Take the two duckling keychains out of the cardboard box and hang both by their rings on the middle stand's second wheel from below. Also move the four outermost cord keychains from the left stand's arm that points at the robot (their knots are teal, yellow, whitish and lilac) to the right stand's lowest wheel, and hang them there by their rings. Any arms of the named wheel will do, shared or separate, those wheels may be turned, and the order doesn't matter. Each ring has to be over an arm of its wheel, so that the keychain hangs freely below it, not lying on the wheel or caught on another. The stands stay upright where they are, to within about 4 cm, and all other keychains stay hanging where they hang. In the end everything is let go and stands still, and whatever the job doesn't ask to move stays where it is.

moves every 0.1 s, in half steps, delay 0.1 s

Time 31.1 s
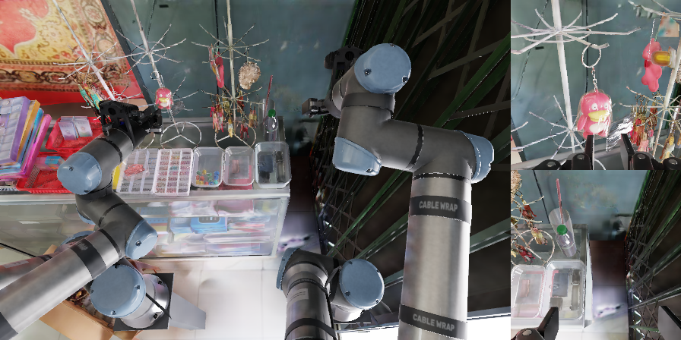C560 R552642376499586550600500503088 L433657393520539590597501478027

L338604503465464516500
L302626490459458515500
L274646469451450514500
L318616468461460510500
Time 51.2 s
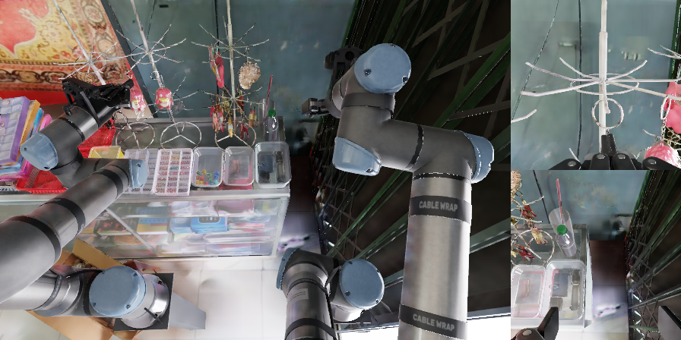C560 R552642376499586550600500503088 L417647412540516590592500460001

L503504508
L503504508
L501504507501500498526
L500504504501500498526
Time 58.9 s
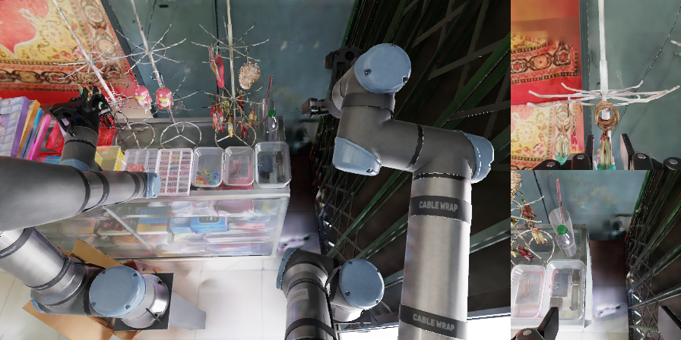C560 R552642376499586550600500503088 L379659418485500599599500515028

L498500519
L498500519
L499500517
L500500515
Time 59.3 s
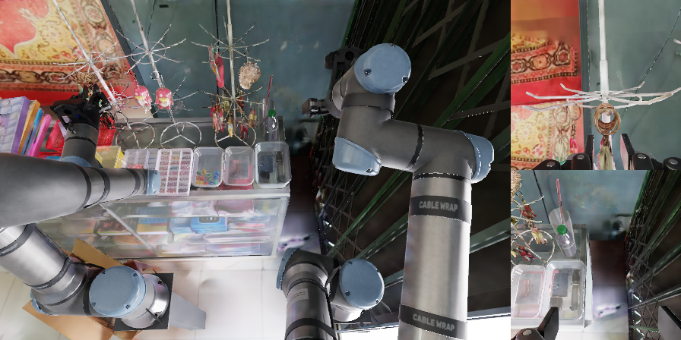C560 R552642376499586550600500503088 L379659421485500599599500515028

L498500514
L500500511
L499500508
L500500504
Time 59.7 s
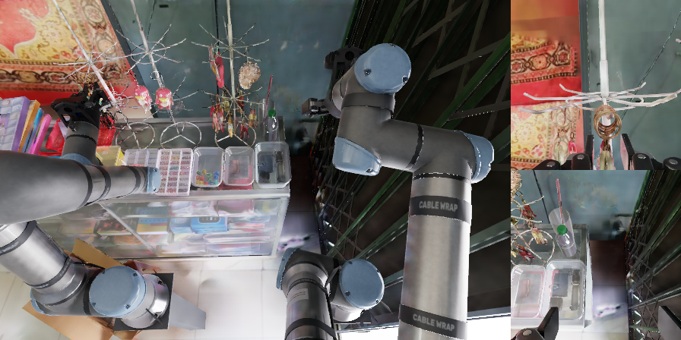C560 R552642376499586550600500503088 L379659422485500599599500515028

L501500503500500500472
L501500503500500500472
L502500501500500500472
hold
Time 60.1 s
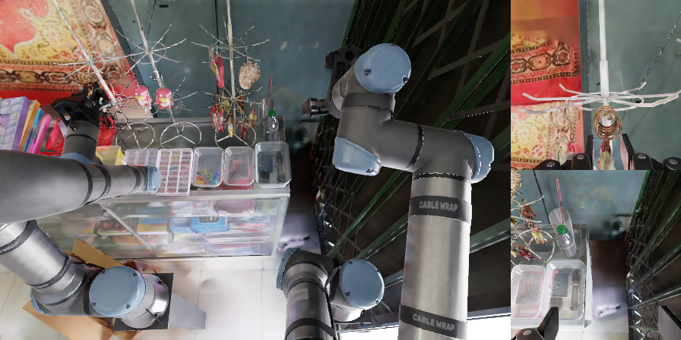C560 R552642376499586550600500503088 L379659423485500599599500515015

L502500501500500500485
L502500501500500500490
L502500501500500500490
L502500501500502500490
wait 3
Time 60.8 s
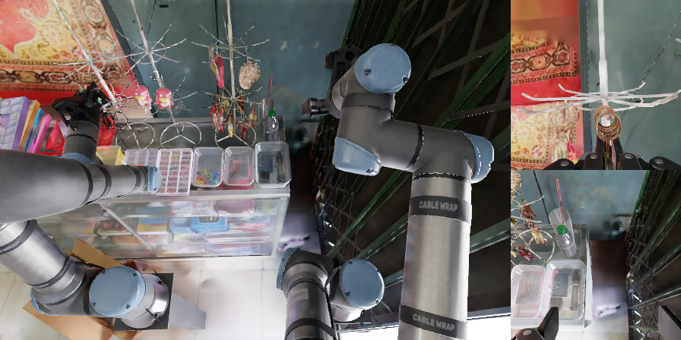C560 R552642376499586550600500503088 L379659423485500599599500515010

hold
L499492491
L501482483
L501482483
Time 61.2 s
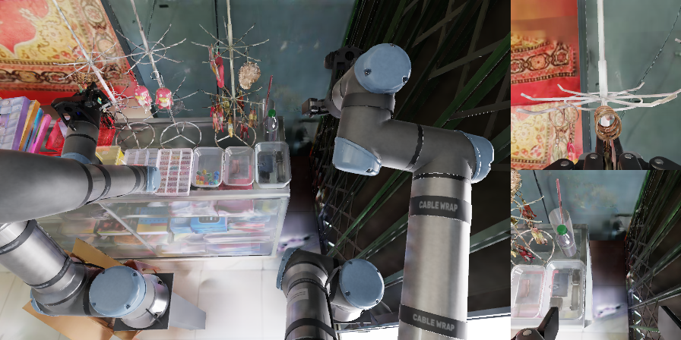C560 R552642376499586550600500503088 L379659423485500599599500515010

L502486486
L501492492
L502496494
hold
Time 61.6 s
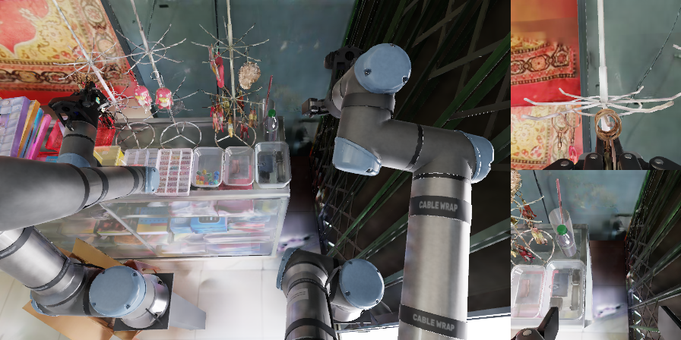C560 R552642376499586550600500503088 L379657421485500599599500515010

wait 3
L508492462
L517484394
L521484359
L516488376
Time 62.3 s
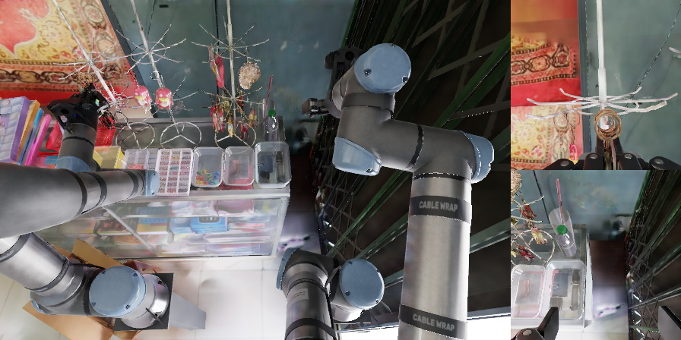C560 R552642376499586550600500503088 L380656416485500599599500515010

L510494411
L504498450
L502500475
L500500489
